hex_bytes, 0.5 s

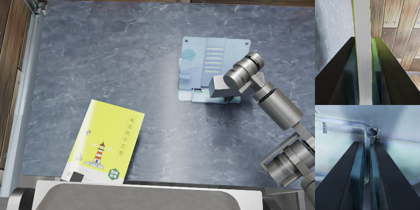R 241 942 358, -1 100 5, 100 0 9, 4. L -222 836 75, 33 1 94, 0 -100 1, 7. Camera 957, 0 94 33, 100 0 0

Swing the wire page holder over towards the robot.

76B7AB7F57E78058FBFFF800800800800800800FFF
